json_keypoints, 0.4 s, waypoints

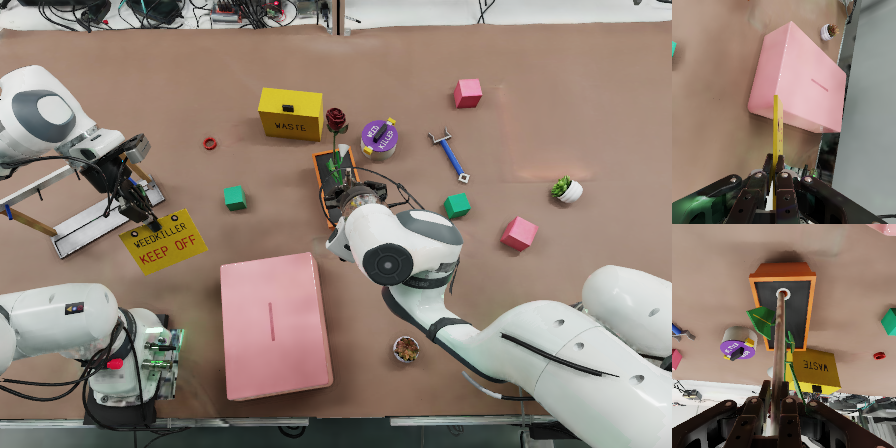R 304 -7 249, 70 12 -71, -21 98 -4, 12. L 217 417 232, -54 -44 -72, -68 -27 68, 4. Camera -77 22 1045, 34 0 -94, -1 -100 0
{"right": {"points": [220.2, -21.7, 334.0, 307.0, -22.8, 249.5, 300.4, 8.5, 248.4]}, "left": {"points": [282.0, 469.3, 318.9, 209.0, 413.6, 240.7, 225.6, 420.2, 224.3]}}

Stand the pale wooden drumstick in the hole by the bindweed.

{"right": {"points": [220.4, -21.0, 334.2, 306.1, -16.1, 249.7, 301.9, 3.6, 249.0]}, "left": {"points": [269.8, 539.4, 342.5, 221.0, 492.2, 243.0, 236.8, 499.9, 233.6]}}
